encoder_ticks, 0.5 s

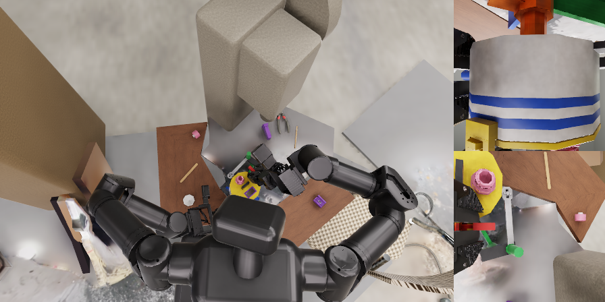R joints 117 -131 -117 -132 -131 58 -67, 329 -39 177, 33 36 -87, 72 -69 -1, 10. L joints 113 130 40 -129 132 -31 -33, 203 -60 119, 28 -96 -7, 4 -6 100, 13. Camera 20 58 1302, 32 1 -95, 6 -100 1
3380,559,722,547,555,2706,1289,10,3335,3529,2509,575,3548,1698,1673,13

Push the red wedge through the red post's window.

3382,563,721,543,556,2705,1289,0,3335,3529,2509,574,3548,1698,1674,0
